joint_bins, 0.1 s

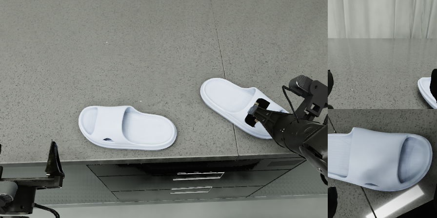R joints 28 57 -42 -21 51 74, 235 -222 87, 55 -2 -84, -45 -85 -28, 100. L joints 0 -2 3 -5 3 2, 187 289 105, 100 2 2, 2 -100 -5, 100. Camera 2 18 633, 45 -1 -89, -2 -100 0

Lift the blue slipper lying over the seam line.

131 137 121 125 134 137 255 128 128 128 128 128 128 255
